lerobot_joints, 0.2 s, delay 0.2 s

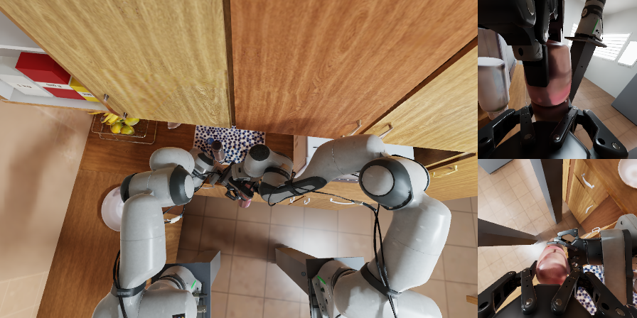R joints -15 61 43 -119 -59 145 -71, 392 12 264, -19 9 -98, 65 76 -5, 70. L joints 2 82 -13 -88 -48 111 149, 369 11 180, -54 -78 -30, -84 50 21, 70. Camera 204 63 1457, 26 -1 -96, -3 -100 0
{"right_j1.pos": -15.3, "right_j2.pos": 61.1, "right_j3.pos": 42.8, "right_j4.pos": -118.7, "right_j5.pos": -59.0, "right_j6.pos": 145.4, "right_j7.pos": -71.1, "right_grip.pos": 78, "left_j1.pos": 2.4, "left_j2.pos": 81.5, "left_j3.pos": -13.1, "left_j4.pos": -87.7, "left_j5.pos": -47.6, "left_j6.pos": 111.1, "left_j7.pos": 149.0, "left_grip.pos": 79}

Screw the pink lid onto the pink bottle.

{"right_j1.pos": -10.9, "right_j2.pos": 59.3, "right_j3.pos": 38.7, "right_j4.pos": -118.8, "right_j5.pos": -55.5, "right_j6.pos": 148.8, "right_j7.pos": -53.8, "right_grip.pos": 33, "left_j1.pos": 2.4, "left_j2.pos": 81.5, "left_j3.pos": -13.0, "left_j4.pos": -87.7, "left_j5.pos": -47.8, "left_j6.pos": 111.1, "left_j7.pos": 149.2, "left_grip.pos": 34}
